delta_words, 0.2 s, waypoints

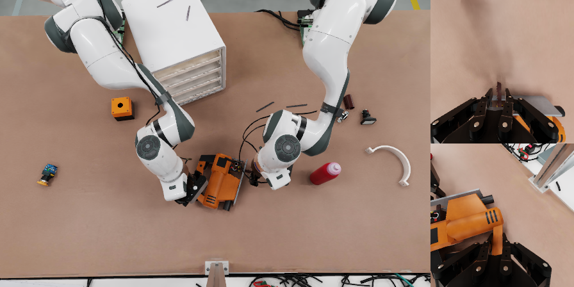R -77 965 142, 31 92 -22, -58 0 -82, 25. L 137 972 230, -12 99 4, -30 0 -95, 35. Camera 1010, -1 94 34, 100 1 0

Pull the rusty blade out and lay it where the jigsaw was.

R right 0 tipaway 0 close 25 L right 1 up 1 tipaway 0 open 1
